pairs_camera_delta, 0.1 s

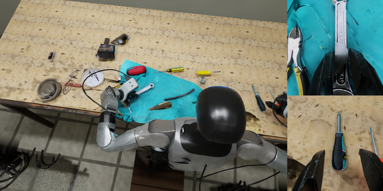R 574 27 832, -12 -38 92, 99 -15 6, 43. L -39 -8 905, 61 -5 79, 52 78 -35, 18. Camera 860, 0 -38 -92

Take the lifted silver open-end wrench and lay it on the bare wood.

R: position x=-9 y=-2 z=+0 rotation rx=+0.1 ry=-0.6 rz=-0.3 grip=+1 | L: position x=+30 y=-32 z=-43 rotation rx=+4.3 ry=+9.3 rz=+13.9 grip=-18
